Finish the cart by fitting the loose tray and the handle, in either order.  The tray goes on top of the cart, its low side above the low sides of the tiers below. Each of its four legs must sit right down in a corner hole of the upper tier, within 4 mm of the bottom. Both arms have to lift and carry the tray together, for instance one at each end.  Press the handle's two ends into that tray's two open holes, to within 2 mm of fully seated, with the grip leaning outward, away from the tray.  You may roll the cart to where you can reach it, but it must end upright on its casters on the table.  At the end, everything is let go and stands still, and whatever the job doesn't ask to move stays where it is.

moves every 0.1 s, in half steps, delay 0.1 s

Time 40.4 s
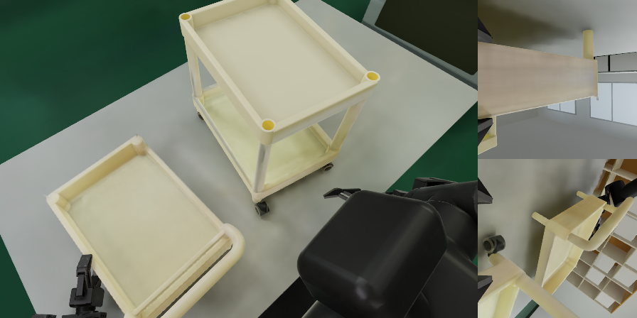C560 R560712330403524496484446583074e658651291 L399720301493498600500400498076e451668207

R430510503527500508500 L500506497
R436506502524502508500 L500506497
R436506502522502507500 L500506497
R430508503525500506500 L500506497
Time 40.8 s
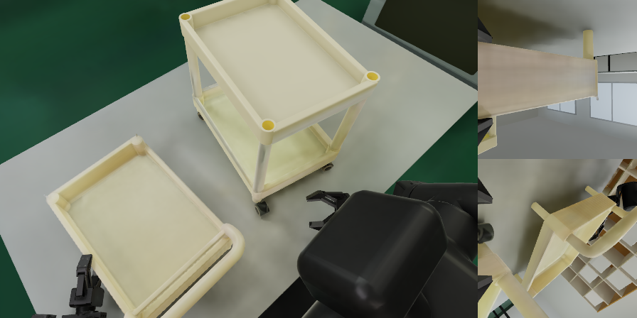C560 R548714330402521500485432572074e652662287 L399720301493498600500400498076e451668207

R435506504524500508500 L500506497
R435506504524502508500 L500506497
R432510501525502506500 L500506497
R437508500522500507500 L500506497
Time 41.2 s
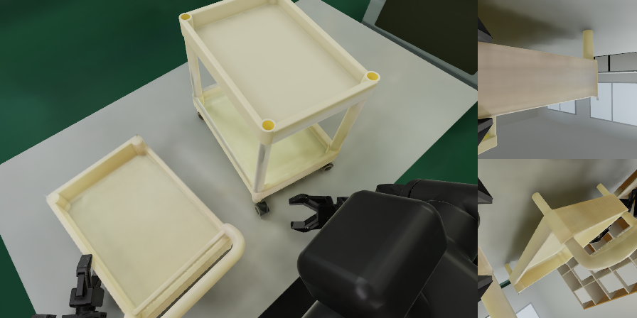C560 R535717330401517503488419557074e643671285 L399720301493498600500400498076e451668207

R436508502522500507500 L500506497
R432512501525502506500 L500506497
R437508500522502507500e471526516 L500506497
R436508502522500507500e474522525 L500506497
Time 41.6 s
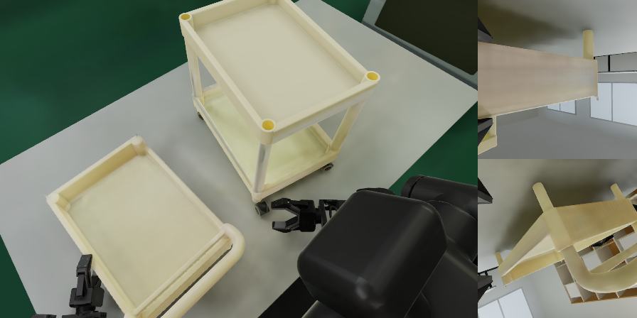C560 R522719330401512506491410542074e634679284 L399720301493498600500400498076e451668207

R432512497526498505500 L500506497
R437508498521500506500 L500506497
R436508499521500506500 L500506497
R434510501524500505500e467522530 L500506497
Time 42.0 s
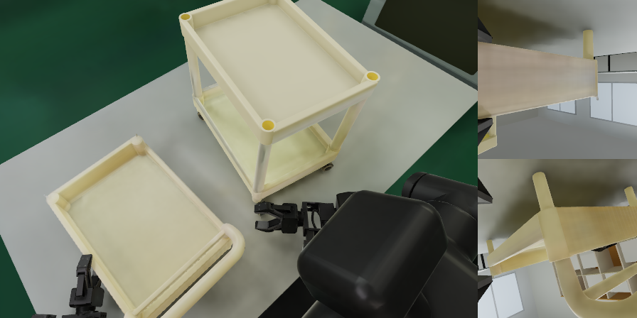C560 R509722329401508507494403525074e628684288 L399720301493498600500400498076e451668207

R438506499520500507500e472518537 L500506497
R465506494512498504500 L500506497
R471506496510498503500 L500506497
R470508500513500502500 L500506497
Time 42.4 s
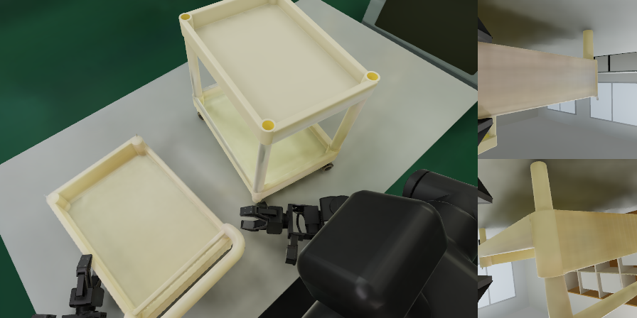C560 R500724329400504507497401513074e623687292 L399720301493498600500400498076e451668207

R467504500510500503500 L500506497
R474502501508500503500e491504526 L500506497
R480502500506500502500e497502528 L500506497
R484504495507498500500 L500506497
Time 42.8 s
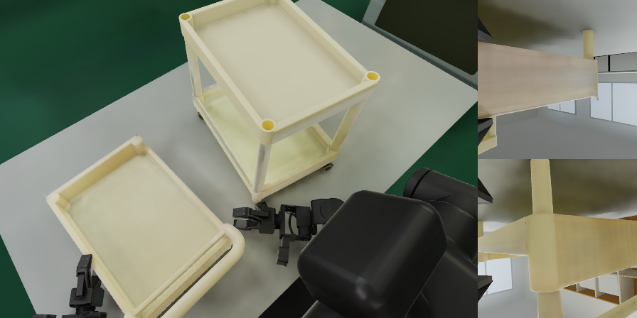C560 R494725329400502508499400506074e619688295 L399720301493498600500400498076e451668207

R484504498506500502500 L500506497
R484502501506500502500 L500506497
R483502500e492502517 L500506497
R487500500504500501500e497500518 L500506497
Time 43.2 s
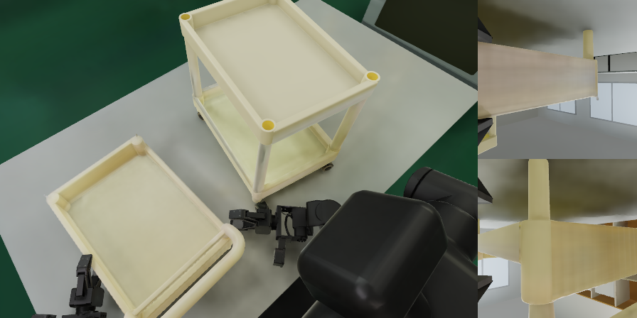C560 R491725329400501507499400502074e618689297 L399720301493498600500400498076e451668207

R496502499 L500506497
L500506497
L500506497
L500506497
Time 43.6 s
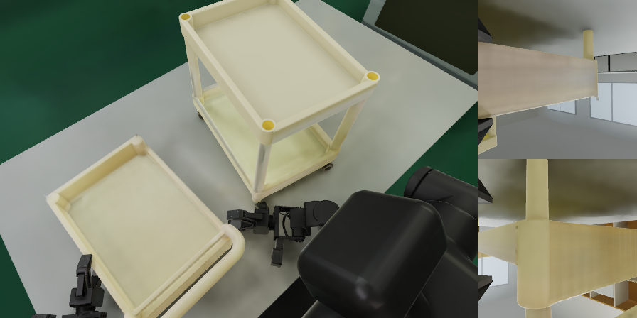C560 R490726328400501507499400500074e617689299 L399720301493498600500400498076e451668207

L500506497
L500506497
L500506497
L500506497
L500506497
L500506497
L500506497
L500506497
L500506497
R476496502 L500506497
R458494503499502502500 L500506497
R462490501 L500506497
R468496499e480506517 L500506497
R469500502e482504524 L500506497
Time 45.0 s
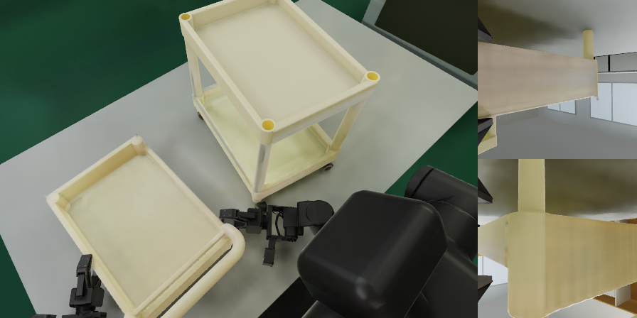C560 R484725329400500508500400500074e613691299 L399720301493498600500400498076e451668207

R470500500 L500506497
R484500501 L500506497
R487498500 L500506497
R486498499 L500506497
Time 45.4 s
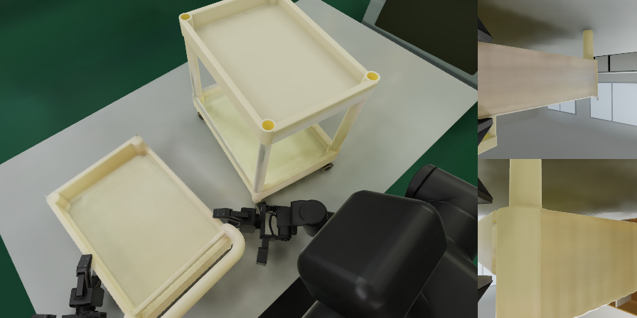C560 R480725330400500508500400500074e610691303 L399720301493498600500400498076e451668207

R481498498e488500519 L500506497
R483498500e490500523 L500506497
R484500498 L500506497
R486500499 L500506497
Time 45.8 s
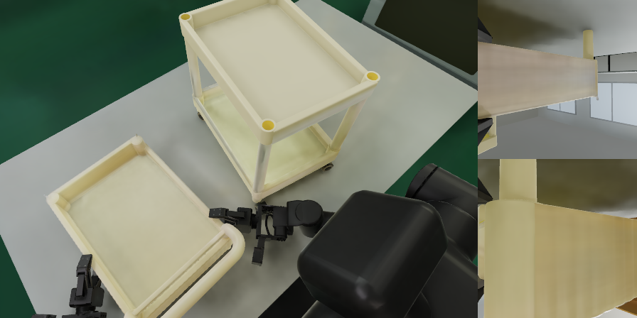C560 R477725330400500508500400500074e608691305 L399720301493498600500400498076e451668207

R490498500499500502460 L500506497
R496498499499500502460 L500506497
R498498499498500499460 L500506497
R498504496500500497460 L501506498
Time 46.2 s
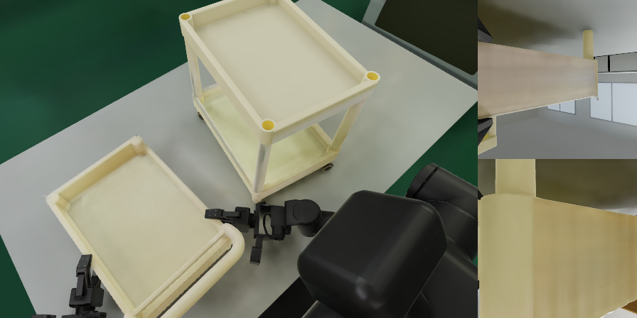C560 R475724330400499508501400500046e607692306 L399720301493498600500400498076e451668207

R500502497498500499460 L501506498
R500502497498500499460 L501506498
R500502497 L501506498
R500502497 L501506498
L503506500
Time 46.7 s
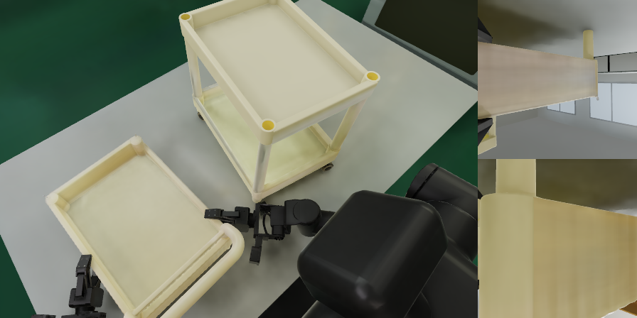C560 R475725330400500508500400500045e607692306 L398720301493498600500400498076e451668207

L503504500
L503504500
L503504500
L503504500
L503504500
L503504500
L503504500
L503504500
L503504500
L503504500
R500474497 L500476500
R498446496 L499446502
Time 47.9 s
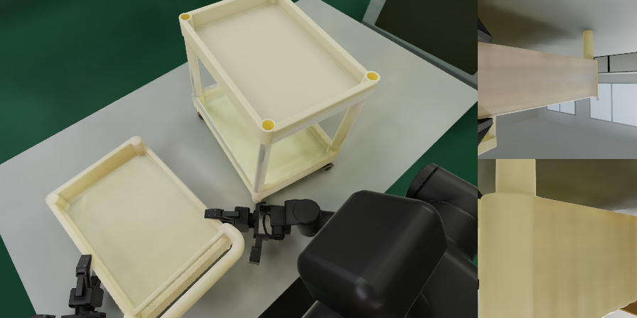C560 R475724330400501508499400500045e607692305 L398720301493500600500400500075e451667206

R490406497501502506490 L490406507503504500490
R483380500502506507490 L479380514506506502490
R478368499502508507490e510498500 L473368520506508502490
R477366498500508507490e502500504 L472364521506510502490
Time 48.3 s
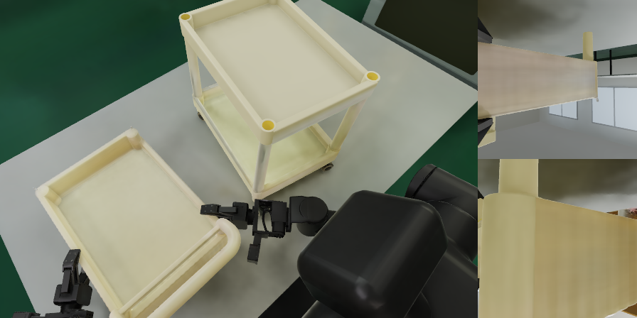C560 R473709329401503511497400501045e610691303 L396705302495502600499400502075e448661198

R475366494502506507490 L470364520506510502490
R475364496502508507490 L470362520507508500490e482472511
R475362496501508508490 L470360520509508502490e481476518
R476362495501508508490e462506514 L470360520509508502490
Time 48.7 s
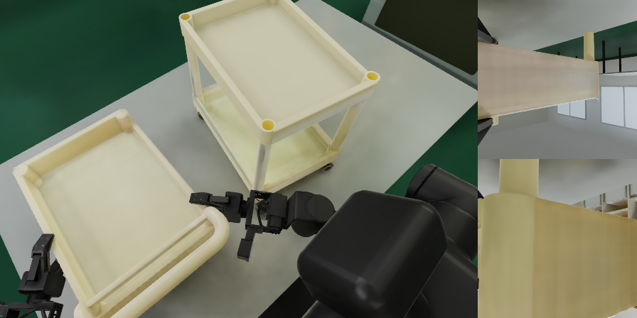C560 R469687328401504516496400501044e607692302 L390682305501503600499400503075e444653199

R475360494502508507490e452506527 L470358523509508502490
R474360491504506508490 L472358521509508502490
R478362496504506508490 L476360525509510502490
R483362500502506507490 L481358528508510503490
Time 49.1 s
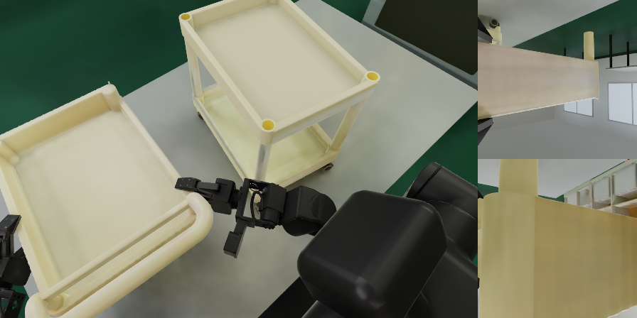C560 R464663327403504522496400501044e598693305 L384659308507503600499400503075e439647206

R496364509501508508490e432492551 L494358538508510503490
R505366516503508510490e436486569 L504362545509510502490
R521376528507506508490 L521374558507510500490
R532384537505506506490 L534380565507510500490
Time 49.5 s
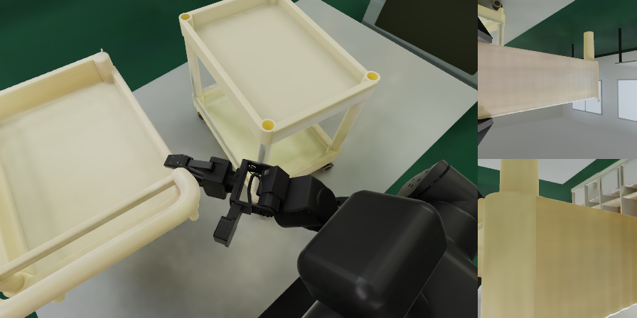C560 R464641330404504528497400502043e585692312 L382637316512503599499400503075e435639217

R546396552502508507490 L550392573509510502490
R557406558502508507490e497468588 L560400577509510502490e502506537
R556428555502506507490e519466592 L561424568506508502490e506514535
R550440547505504506490 L556438555509506502490
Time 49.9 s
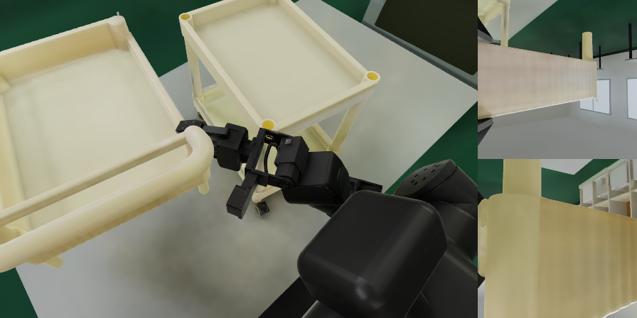C560 R473625340405503532498400503042e581688323 L391620331517503599500400503075e435637225

R548452543505504504490 L551448548507506500490
R534464531505504504490 L539460534506506502490
R534464531504504505490 L540458533506506502490
R541462538502504504490e527480538 L548454543504506501490e508510539
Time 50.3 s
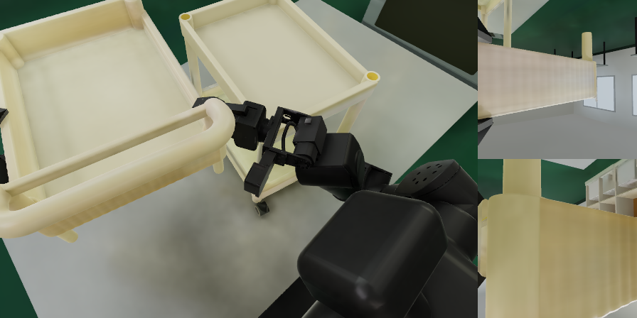C560 R480619347406503534498400502042e585684332 L398615340519502598500400502075e436639229

R549454544504506505490e530478540 L556450552506508502490e511510548
R536462529506504505490 L540456533507506500490
R536464529505504504490 L542458531507506500490
R544460538505504504490 L549454542506506502490
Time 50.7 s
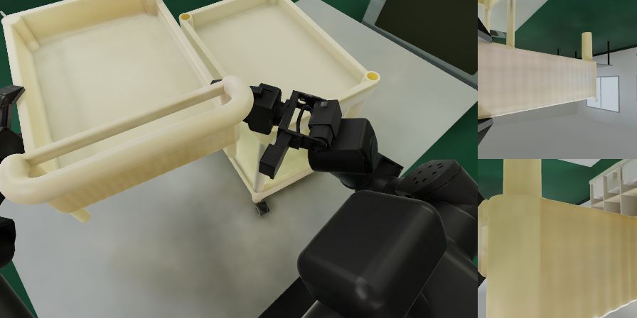C560 R487614354407502536498400502042e590681338 L405610348521502598499400502075e437640236

R551456546504504505490 L556448549506506502490
R537466530504504505490 L542458531506506502490e512502537
R540470530503504502490 L544462531506504502490e515510536
R548470536 L554462538506504499490
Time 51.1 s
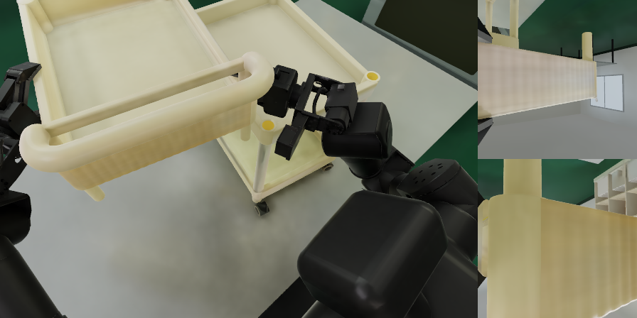C560 R495609361407502537499400502042e595679341 L412605357523502597500400502075e439640242

R559466544505504504490e530494503 L565460544504506501490
R542474531504504505490e517500498 L547466528506506502490
R545478534502504504490 L550468527506504502490
R554480538 L560470533
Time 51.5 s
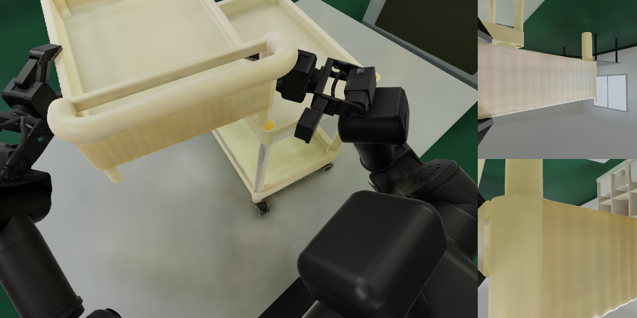C560 R504606368407502538499400502041e601678342 L421602365524502597500400502075e441641248

R565476546503504502490 L571470538
R546482532 L552476524
R549486532 L553478520e518516523
R559490534 L565482524e521520526
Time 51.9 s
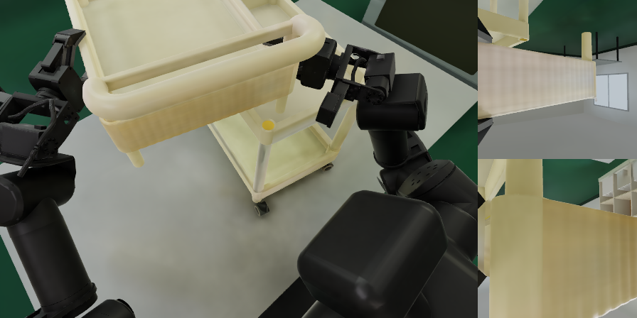C560 R514604374407502538499400502041e607677341 L431600372524502597500400502075e444643252

R569488542 L574480528
R548490529 L552482517504502501490
R548492529503500502490 L554484515
R559494532 L566488519504500501490
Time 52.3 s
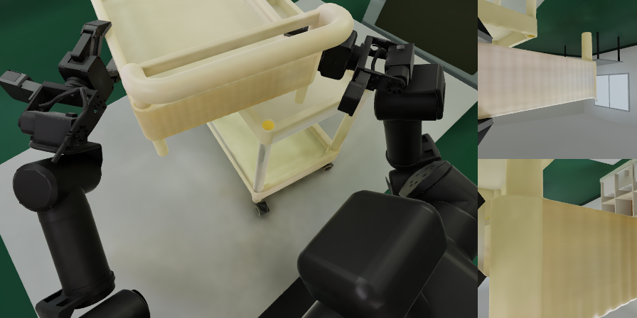C560 R524603380407502537499400501041e612677338 L441599377524502597500400502075e448646257

R570496540 L575490524
R550496527 L555488514
R550496527500500503490 L556488512504500501490e502500504
R560496530 L565488516e505500506
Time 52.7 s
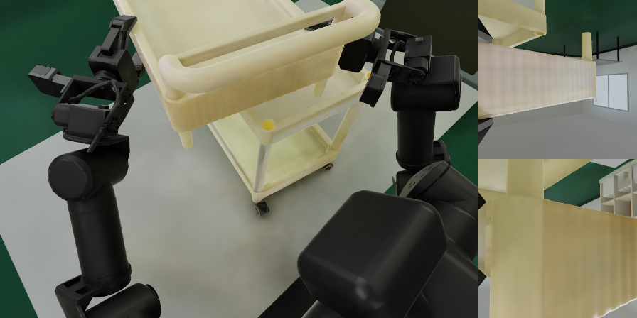C560 R535604386407501536499400501041e616677336 L452600382522502598500400502075e451649260

R569496534 L574488521
R548494526e524490498 L555486514
R548494526503500502490e527486500 L555488514504500501490
R560496533 L565488516e509496514
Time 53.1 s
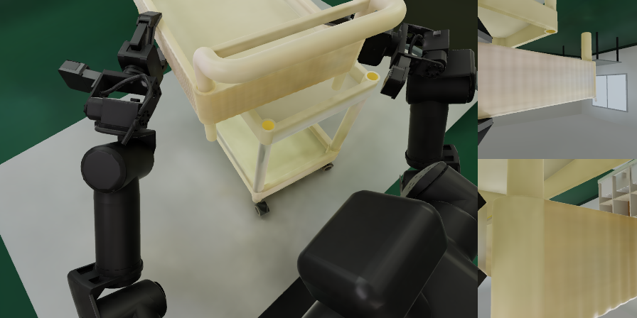C560 R545605391406501535500400501041e619676335 L463601386521502598500400502075e453650262

R571496536502498501490 L577490520504500501490e508490516
R548494523 L553486512
R548494523 L553486512
R552496527 L558488516504500501490
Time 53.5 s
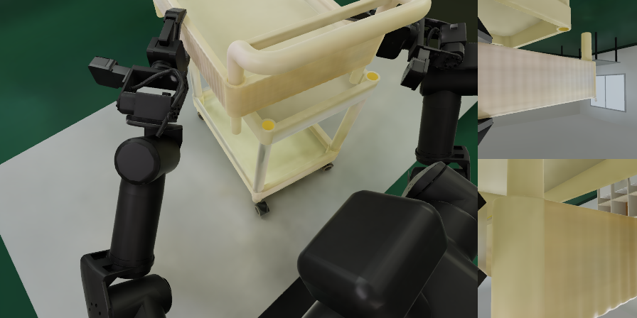C560 R556606397406501533500400501041e623674336 L474602390519502598500400502075e455649265

R554496528 L560488517e507484518
R545496524502500501490 L550488513e497478510
R531492516 L538484506
R523494512 L528486506
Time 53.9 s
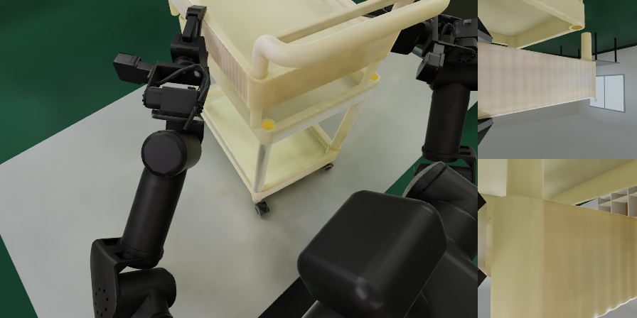C560 R565607402405501532500400502041e625672337 L483603394518502598500400502075e457647268

R520498513 L525490506
R519500512 L522490507e490478503
R514498511 L521490506e486472499
R511494508e512490501 L518486503
